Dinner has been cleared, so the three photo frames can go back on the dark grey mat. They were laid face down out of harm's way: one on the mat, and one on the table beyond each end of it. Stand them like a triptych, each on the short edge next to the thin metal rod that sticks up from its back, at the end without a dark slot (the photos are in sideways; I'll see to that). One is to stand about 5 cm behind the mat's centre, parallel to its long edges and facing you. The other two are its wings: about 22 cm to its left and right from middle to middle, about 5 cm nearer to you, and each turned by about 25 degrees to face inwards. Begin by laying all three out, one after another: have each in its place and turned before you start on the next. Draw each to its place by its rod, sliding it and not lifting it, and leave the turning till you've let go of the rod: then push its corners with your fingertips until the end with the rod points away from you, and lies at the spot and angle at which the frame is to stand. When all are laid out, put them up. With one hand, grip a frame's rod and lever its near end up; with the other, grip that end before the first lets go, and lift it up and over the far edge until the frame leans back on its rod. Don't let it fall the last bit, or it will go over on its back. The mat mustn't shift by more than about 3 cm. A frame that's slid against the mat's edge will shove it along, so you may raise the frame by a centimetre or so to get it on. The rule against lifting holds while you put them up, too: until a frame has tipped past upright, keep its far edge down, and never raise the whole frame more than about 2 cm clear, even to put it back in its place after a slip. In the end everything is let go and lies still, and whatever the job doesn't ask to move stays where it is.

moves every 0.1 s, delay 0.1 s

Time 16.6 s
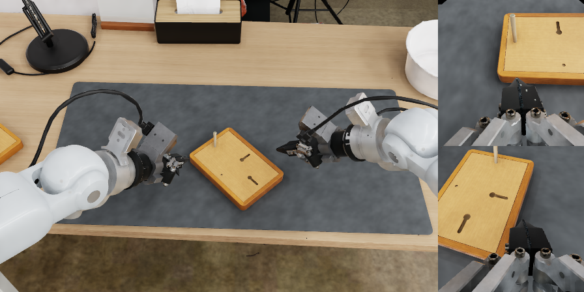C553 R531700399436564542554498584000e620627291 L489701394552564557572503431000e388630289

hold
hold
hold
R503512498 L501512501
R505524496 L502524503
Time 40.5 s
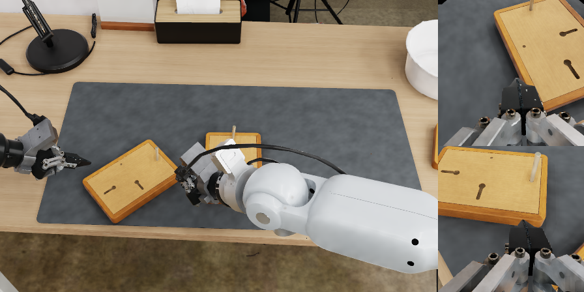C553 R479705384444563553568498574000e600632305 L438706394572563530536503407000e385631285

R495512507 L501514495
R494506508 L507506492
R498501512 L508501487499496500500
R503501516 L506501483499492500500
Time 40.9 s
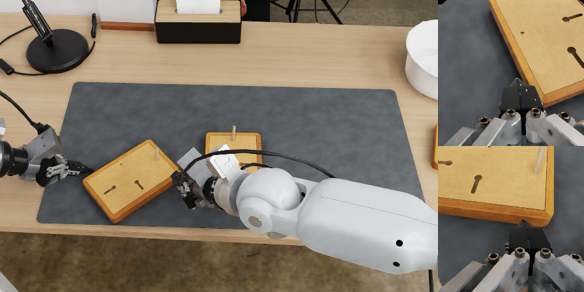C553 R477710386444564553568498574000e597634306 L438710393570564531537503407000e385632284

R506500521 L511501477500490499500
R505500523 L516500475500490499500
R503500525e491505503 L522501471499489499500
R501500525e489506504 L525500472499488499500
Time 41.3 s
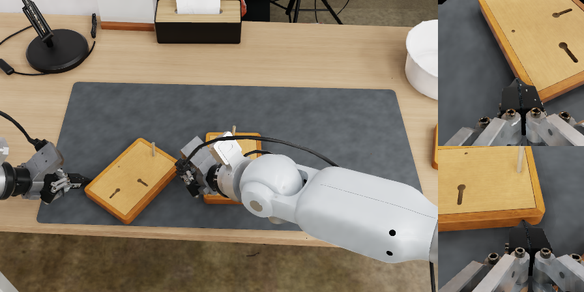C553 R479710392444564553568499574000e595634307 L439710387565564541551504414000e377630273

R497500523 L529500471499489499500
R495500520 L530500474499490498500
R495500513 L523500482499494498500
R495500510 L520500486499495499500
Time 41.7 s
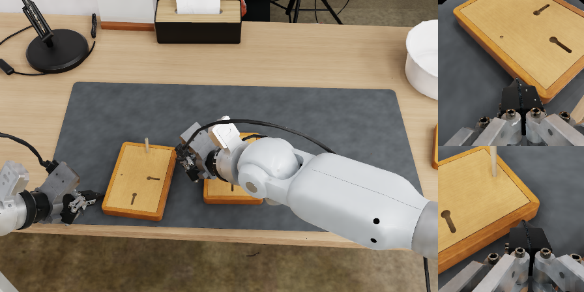C553 R478710401444564553568498573000e590635309 L447710378556564553567503426000e372628261

R494499508 L516499490500494500500
R494499508 L518500489500495500500
R495499506 L514501491499496499500
R495499505 L512500493499497499500e500506496
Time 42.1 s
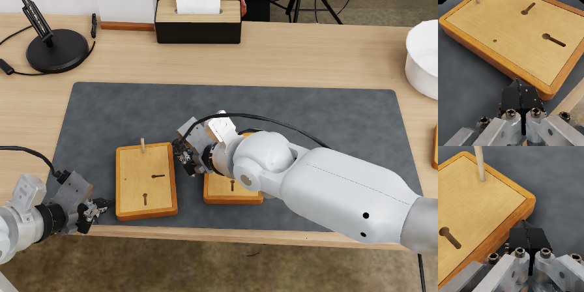C553 R477710405444564553568498573000e587636311 L453710374551564558573503432000e371628259

R495499503 L510500495500497500500e500506497
R495499503 L510500495500497499500
R495499502 L511501494499497499500
R495499502 L510500495
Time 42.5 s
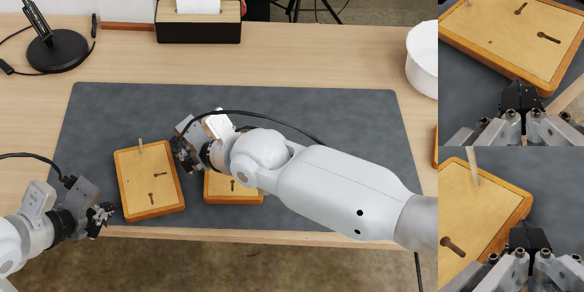C553 R476710406444564553568498573000e585636311 L455710373548564560577503436000e371629258

R495499502 L510500496500498499500
R497499501 L506500497
R498499500 L505501497
R498499499 L503500499
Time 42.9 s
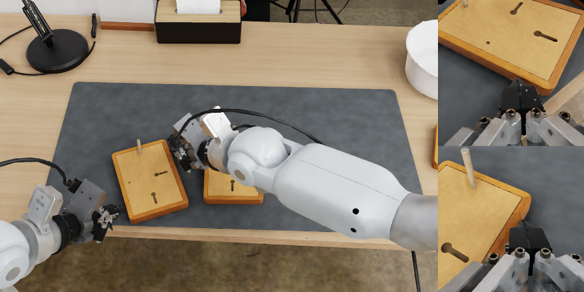C553 R475710407444564553568498573000e584636312 L457710372546564562578503438000e371629258

L502500499
L502500499
L502500500
hold
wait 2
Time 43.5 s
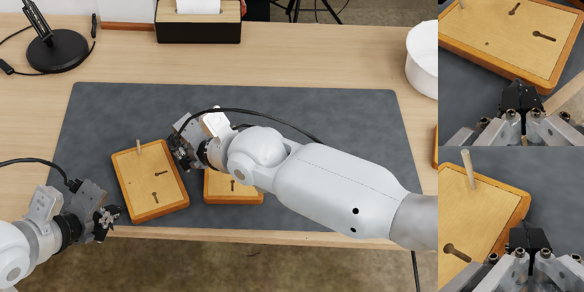C553 R475710407444564553568498573000e584636312 L458710371547564562578503438000e371629258

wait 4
R510495505 L491498496
R519490509 L483496492
R531478504500502500500 L481478493
R535469494 L488461495
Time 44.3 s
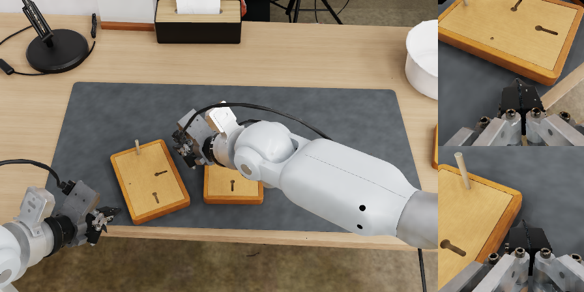C553 R479707407444564552568499574000e587634311 L454709369547564561578502438000e370628255

R534476489501502500540 L494455497
R533489489501502500540 L495462496
R535499489500503499532 L495467494
R524499494500502499512 L496477497
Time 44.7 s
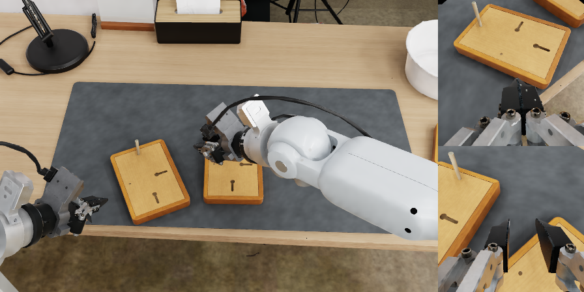C553 R493700404446564555570498571033e600630305 L452695367547564561578502438000e368623248

R524498496500501500500 L498489500
R531498498499502500500
R541499501500504499500
R525499499
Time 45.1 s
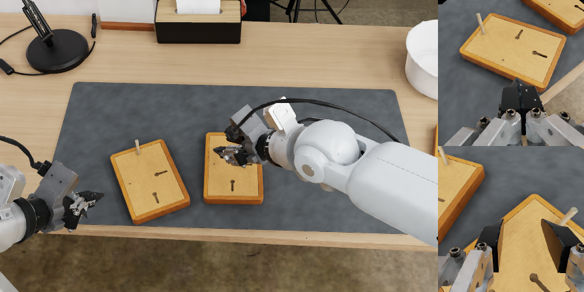C553 R502699402447564555572499570039e607628301 L451691367547564561578502438000e368622246

R525499498
R531498499500502500500
R542498502500504500500
R526499500
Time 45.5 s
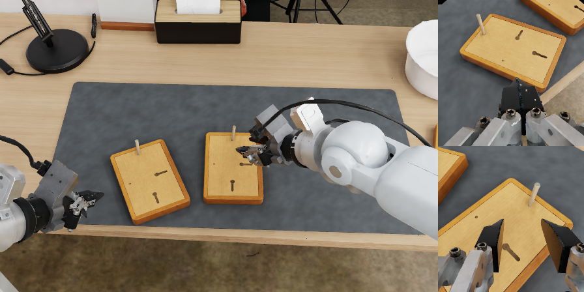C553 R516698402449564557574499567039e615627295 L451690367547564561578502438000e368622246

R526499500500502499500
R531498499
R541498501500503499500
R528499501
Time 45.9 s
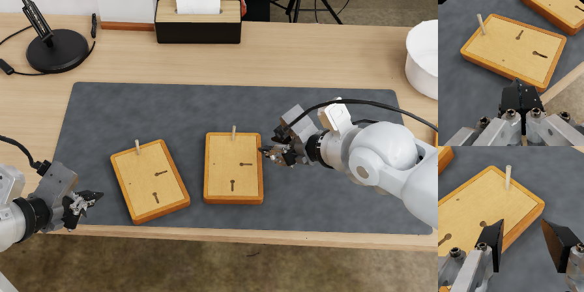C553 R528697401451565558575498566039e620625290 L451690367547564561578502438000e368622246

R526499500500502500500
R531499499500502500500
R541499501500504500500
R527499500
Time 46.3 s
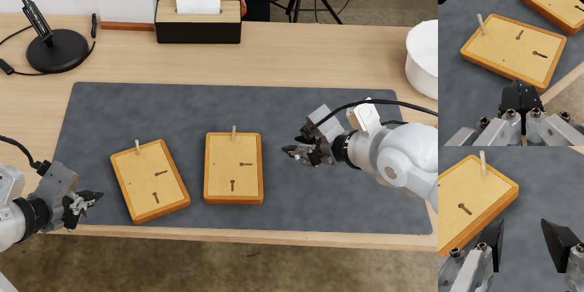C553 R539697401452565559577499563039e625624285 L451690367547564561578503438000e368622246

R527498500500502499500
R532498500500502499500
R541498501500503499500
R529500501
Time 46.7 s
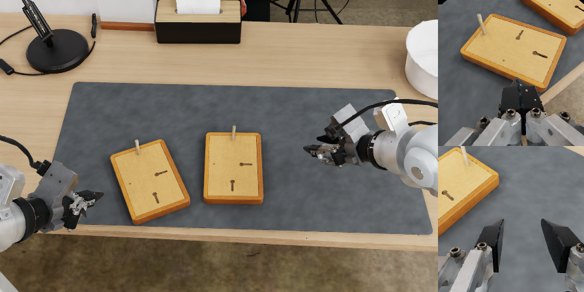C553 R549696400454565560578499562039e629623280 L451690367547564561578503438000e368622246

R529498502500503500500
R533498501500503500500
R544498502501504499500
R530499501
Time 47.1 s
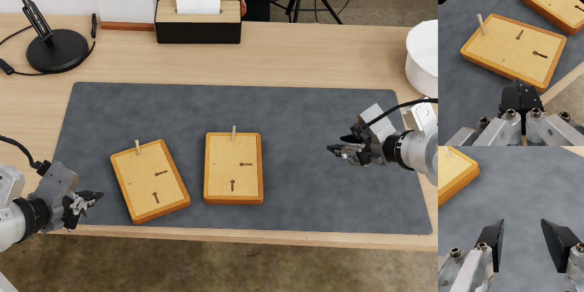C553 R562695400456566561580499559039e632622275 L451690367547564561578502438000e368622246

R529499501500503500500
R533498501
R543498502500504499500
R531499502500503499500
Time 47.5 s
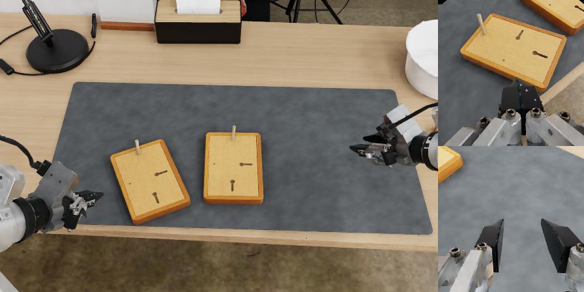C553 R574694400457566562582499557039e635621270 L451690367547564561578502438000e368622246

R528499500500502499500
R535498500500503500500
R544497501500504500500
R531499502500503499500
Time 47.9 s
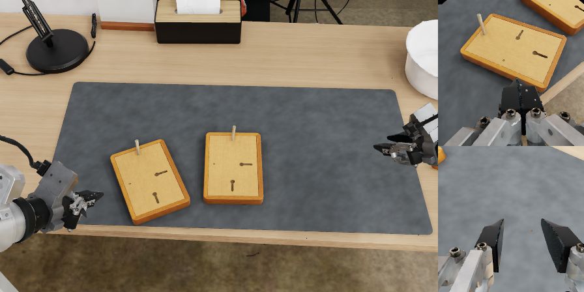C553 R586693399459566563583499555039e636620267 L451690367547564561578502438000e368622246

R529499502500503499500
R534498500500503499500e504504491
R544498500501504499500e505505489
R530499501500503500500
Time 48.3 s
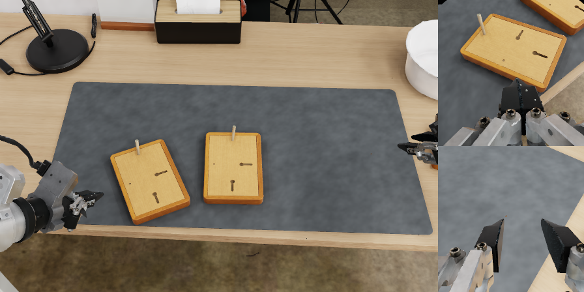C553 R598693399462566564585498553039e638621264 L451690367547564561578502438000e368622246

R529500503500503500500
R533498504
R540498505500503499500
R532499504500503499500
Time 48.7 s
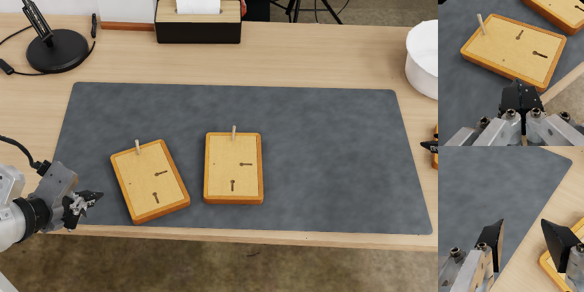C553 R609692400463566565586498551039e638621263 L451690367547564561578502438000e368622246

R524499506500503500500
R520499508
R521499508
R519500506500502499500
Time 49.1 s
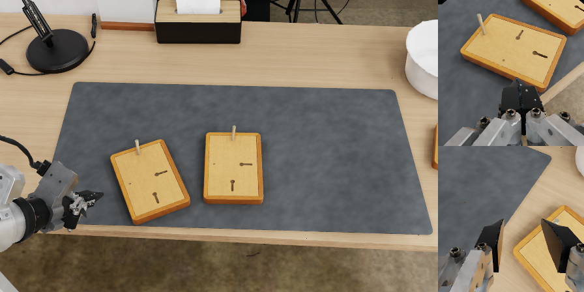C553 R618691402464566566587499549039e637621265 L451690367547564561578502438000e368622246

R516501505
R512500503 Le500495502
R511500503 Le500495502
R511501503
